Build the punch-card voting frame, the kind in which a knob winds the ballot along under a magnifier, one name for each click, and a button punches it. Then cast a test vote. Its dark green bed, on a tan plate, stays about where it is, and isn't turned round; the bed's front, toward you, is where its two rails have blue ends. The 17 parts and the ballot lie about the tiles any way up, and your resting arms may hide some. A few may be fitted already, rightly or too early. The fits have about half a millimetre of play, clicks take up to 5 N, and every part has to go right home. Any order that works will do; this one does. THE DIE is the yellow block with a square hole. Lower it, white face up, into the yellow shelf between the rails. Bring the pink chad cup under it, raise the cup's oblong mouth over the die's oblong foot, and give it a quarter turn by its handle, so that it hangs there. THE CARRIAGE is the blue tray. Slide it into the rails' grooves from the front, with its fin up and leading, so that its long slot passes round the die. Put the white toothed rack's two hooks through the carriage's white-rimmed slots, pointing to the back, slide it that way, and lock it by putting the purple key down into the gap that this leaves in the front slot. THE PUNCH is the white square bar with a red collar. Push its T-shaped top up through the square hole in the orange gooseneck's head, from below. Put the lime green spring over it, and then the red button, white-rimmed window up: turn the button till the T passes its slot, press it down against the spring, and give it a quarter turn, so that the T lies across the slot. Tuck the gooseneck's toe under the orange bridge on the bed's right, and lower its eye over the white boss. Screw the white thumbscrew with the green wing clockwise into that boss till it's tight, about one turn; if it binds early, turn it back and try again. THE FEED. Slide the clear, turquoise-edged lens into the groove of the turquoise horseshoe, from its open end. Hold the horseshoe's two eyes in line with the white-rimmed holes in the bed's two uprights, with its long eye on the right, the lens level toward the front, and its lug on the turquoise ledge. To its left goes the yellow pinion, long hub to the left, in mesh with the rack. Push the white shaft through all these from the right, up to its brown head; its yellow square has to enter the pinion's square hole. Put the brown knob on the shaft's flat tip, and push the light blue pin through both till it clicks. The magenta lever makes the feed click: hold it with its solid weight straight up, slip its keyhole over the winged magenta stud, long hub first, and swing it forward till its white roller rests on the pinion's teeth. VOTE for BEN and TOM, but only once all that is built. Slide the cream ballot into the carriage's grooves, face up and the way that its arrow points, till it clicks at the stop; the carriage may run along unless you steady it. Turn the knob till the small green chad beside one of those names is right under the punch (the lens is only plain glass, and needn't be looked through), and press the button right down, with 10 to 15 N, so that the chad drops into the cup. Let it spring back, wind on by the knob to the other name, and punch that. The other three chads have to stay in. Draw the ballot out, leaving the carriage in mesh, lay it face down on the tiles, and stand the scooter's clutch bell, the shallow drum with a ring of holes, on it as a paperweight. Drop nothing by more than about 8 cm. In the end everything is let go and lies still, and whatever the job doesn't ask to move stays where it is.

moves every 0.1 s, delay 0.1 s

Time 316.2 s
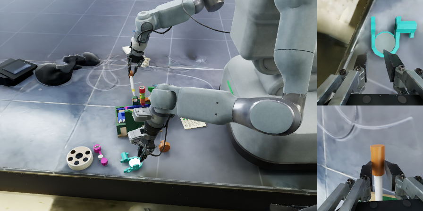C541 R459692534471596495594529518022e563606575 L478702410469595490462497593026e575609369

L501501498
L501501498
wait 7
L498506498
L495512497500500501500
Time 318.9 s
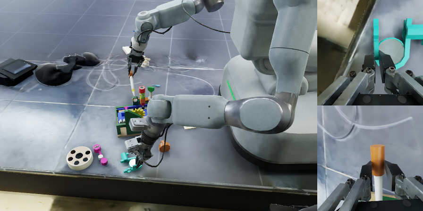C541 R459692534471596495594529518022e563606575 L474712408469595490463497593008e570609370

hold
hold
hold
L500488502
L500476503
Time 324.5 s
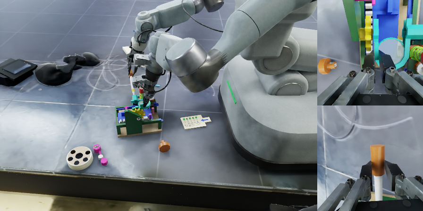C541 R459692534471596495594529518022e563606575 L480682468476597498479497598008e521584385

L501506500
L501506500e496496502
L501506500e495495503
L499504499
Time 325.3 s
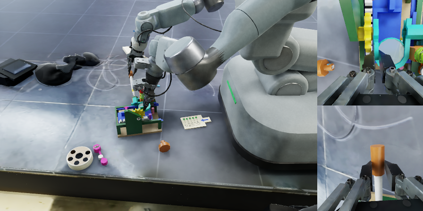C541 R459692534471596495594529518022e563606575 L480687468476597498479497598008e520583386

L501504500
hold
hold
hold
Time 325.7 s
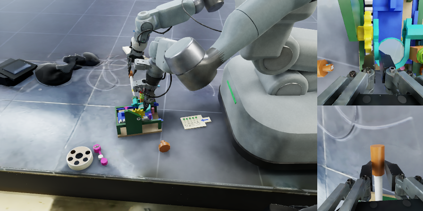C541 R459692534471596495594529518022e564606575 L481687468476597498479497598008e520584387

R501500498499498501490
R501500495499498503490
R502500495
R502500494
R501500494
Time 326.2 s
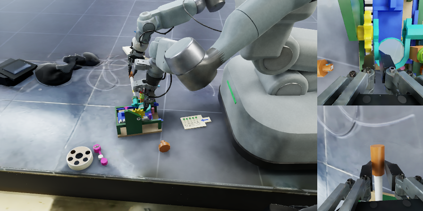C541 R459692533469595494593532520022e565606575 L481688468477597498479497598008e520584387

R502501492
R502501493
R502500493 Le496494501
R502500493 Le495494501
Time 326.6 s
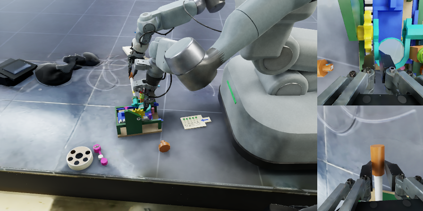C541 R460692530469595494593532520022e565606574 L481688468477597498479497598008e520584387

R502501492
R502501491
R502500492
R502500492
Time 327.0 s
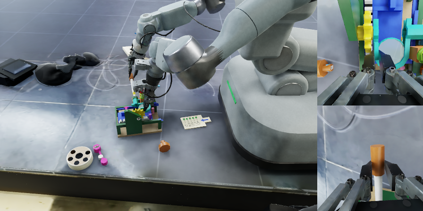C541 R460692527469595494593532520022e565607573 L481688468476597498479497598008e519583387

R502500492
R502501495
R501501497
hold
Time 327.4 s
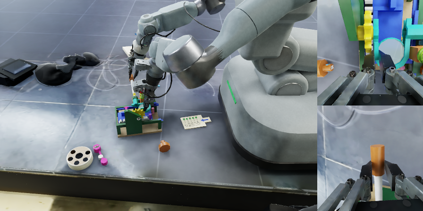C541 R461692526469595493593532520022e565608572 L481688467477597498479497598008e519583387

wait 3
R501500495
R502500490
R503500485
R502499485
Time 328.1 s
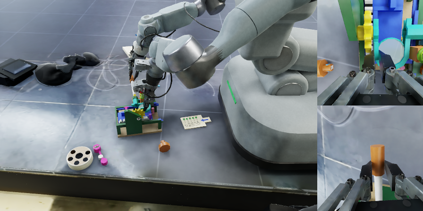C541 R462692522469595494593532520022e564608571 L481688468477597498479497598008e519583387

R502499486
R502499486
R503499484
R503499483
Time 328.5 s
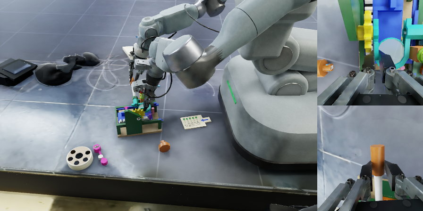C541 R463692517469595494593532519022e564610569 L481688468477597498479497598008e519583387

R503498483
R503499483
R502499486
R502499489
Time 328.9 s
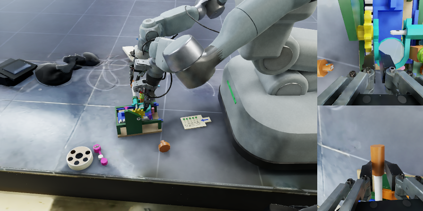C541 R464692511469595494593532520022e563611567 L481688467477597498479497598008e519583387

R502499491
R502499490
R502499489
R502499490
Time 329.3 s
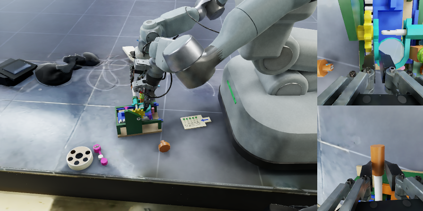C541 R464692508469595494593532519022e563612565 L481688467477597498479497598008e519583387

R501499493
R501499495
R501499494
R501499493
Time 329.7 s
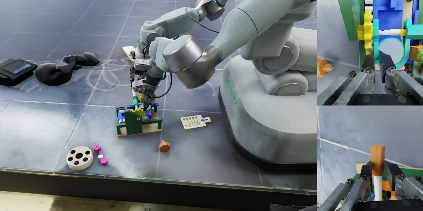C541 R465692506469595494593532519022e563612564 L481688467477597498479497598008e519583387

R501499493
R502499491
R502499489
R502499490
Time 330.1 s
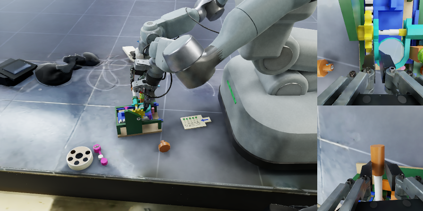C541 R465692506468595495593532519022e562613563 L481688467477597498479497598008e519583387

R502499490
R502499490
R502499492
R501499496
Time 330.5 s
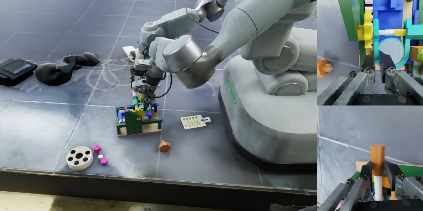C541 R465692504469595494593532519022e562613563 L481688467477597498479497598008e519583387

R501499497
R501499497
R501499497
R501499497
R501499498
R501499498
R501500498
R501500498
R500499498
R500499498
R501500498500500500514 L500500500500500500514
R501500498500500500511 L500500500500500500505
R500500498500500500509
R498501507
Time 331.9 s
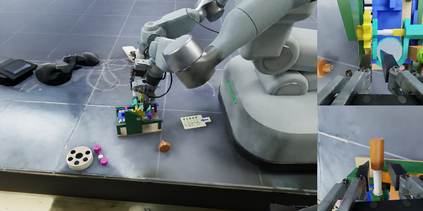C541 R466691501469595492593532520031e562613563 L481688468476597498479497598013e519583387

R498501507
R499501505
R499501503
R499501508
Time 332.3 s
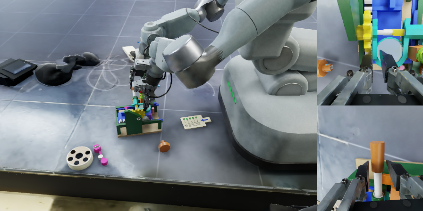C541 R466691503469595494593532520031e562613563 L481688468476597498479497598013e519583387

R498501513
R498501515
R498501514
R498501514
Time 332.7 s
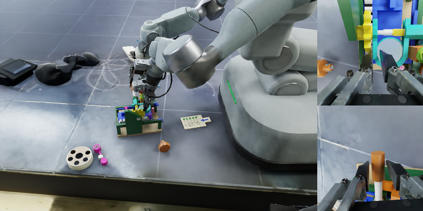C541 R464691508469595494593532520031e563612565 L481688468476597498479497598013e519583387

R498501515
R499502514
R499502514
R500502508499500500477
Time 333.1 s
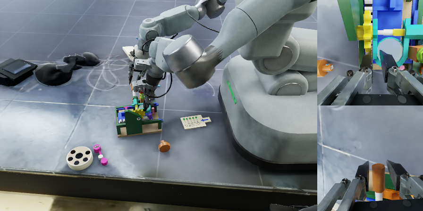C541 R463692514469595494593532520031e563611568 L481688468476597498479497598013e519582387

R500501503500500500477 Le497496501
R501501500500500500484 Le497496501
hold
hold
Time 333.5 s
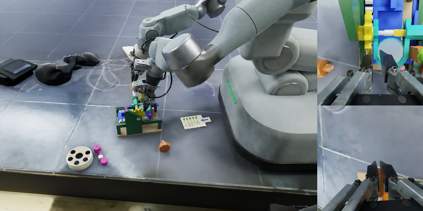C541 R463692515468595494593532520007e564610568 L481688467476597498479497598013e519582387

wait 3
R501500497
R501500495
R501500493
R501499493
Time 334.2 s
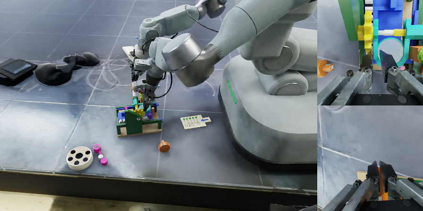C541 R464692514468595494593532519006e564610568 L481688467476597498479497598013e518582387

R501499493
R501499493
R501499492
R501499491
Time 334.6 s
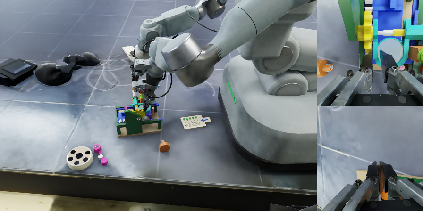C541 R464692512468595494593532519006e564611567 L481688468476597498479497598013e518582387

R501499490
R501498492
R501498491
R501499492
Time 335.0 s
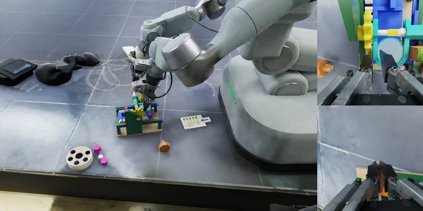C541 R465692510468595494593532519006e564612566 L481688468476597498479497598013e518582387

R501499491
R501499492
R501499491 Le497495501
R501499491 Le497495501
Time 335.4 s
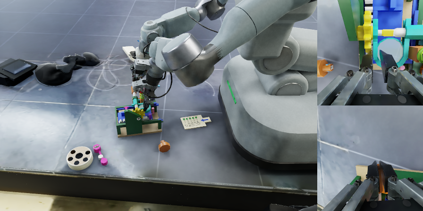C541 R465692508468595494593532519006e563612565 L481688468477597498479497598013e518581387

R501499493
R500498496
R500498496
R500498496
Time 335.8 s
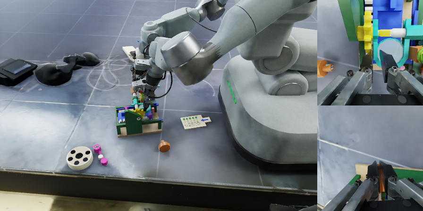C541 R465692507468595494593532519006e563612565 L481688468476597498479497598013e518581388

R500499497
R500499497
R500499497
R500499497
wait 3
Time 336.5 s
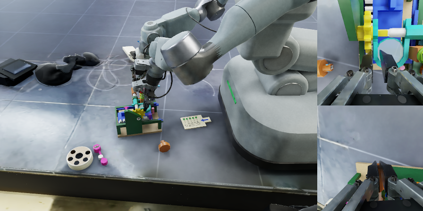C541 R465692506468595493593532519006e563612564 L481688468477597498479497598013e518580388

R500500499
R500500497
R500500496
R501501495
R501501494
R502501495
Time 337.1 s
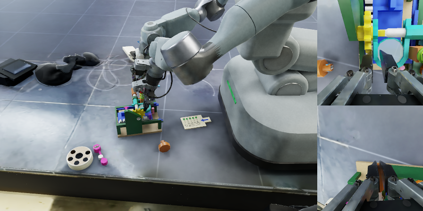C541 R465692504468595493593532519006e563613563 L481688468476597498479497598013e518580388

R501501496
R501500495
R502500494
R501501495
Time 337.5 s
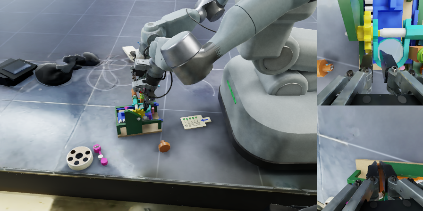C541 R466692502468595494593532519006e562613563 L481688468476597498479497598013e518580388

R501500496
R501500497
R501500497
R501500497
R501500497
R501500497
R501500497
R501500497
R501500497
R501500497
R501500497
R501500497
R501500497
R500500501
R500500504
R500500502
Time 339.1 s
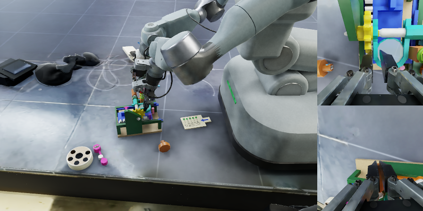C541 R466692502468595493593532520006e562613562 L481688468476597498479497598013e518580388

R500500499
hold
R499501499
R499500499
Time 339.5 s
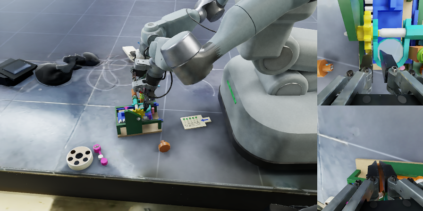C541 R466692502468595494593532519006e562613562 L481688468476597498479497598013e518580388

R499500498
hold
R500499498
R501499498
R501499498
R502500498
R503500498
R503499498
R503498498
R500500503
R499501505
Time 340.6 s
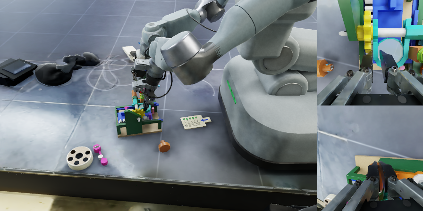C541 R467691500468595493592532520006e563613562 L481688468476597498479497598013e518580388

R498501505
R497501506
R498501503
R499501501
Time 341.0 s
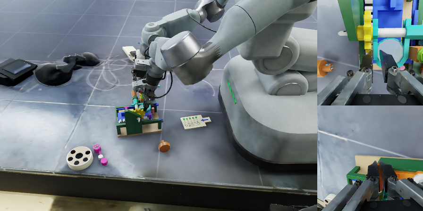C541 R467691500468595493593532520006e562613562 L481688468476597498479497598013e518580388

R499501500
R499500499
R499500501e502503495
R499500502e503503496
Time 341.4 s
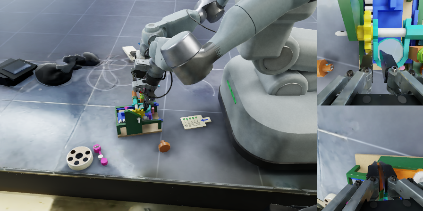C541 R466691499468595493593532520006e562614561 L481688468476597498479497598013e518580388

R500501503
R500501503
R500501503
R500501503
R500501502
R499500502
R499500502
R499500502
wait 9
L502494500
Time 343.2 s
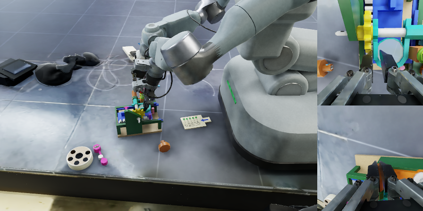C541 R467691499468595493593532519006e563614560 L481688468476597498479497598013e517580387

L503488500
L505480502
L506474503
L504483504
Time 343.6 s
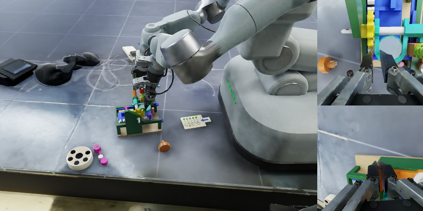C541 R466691499468595493593532519006e563614560 L483680467477597497479498598013e517578386

L501494503
hold
hold
L502495500501504500500
L504491499501507501500
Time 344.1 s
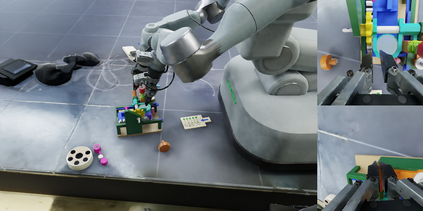C541 R466691499468595493593532519006e563614560 L483679468477597499481497598013e517576384

L505492495501512502500
L508495494502517502500
L509498487502519503500
L510500484502519503500
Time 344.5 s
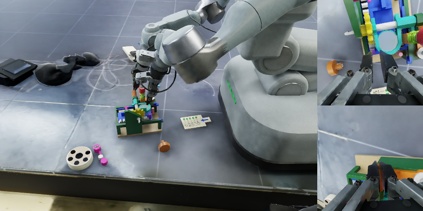C541 R466691499468595493593532519006e563614560 L486676464473596508507494600013e520571374

L513504480501519503510
L513506478502519503510
L516510475502518502516
L516511471501518502511
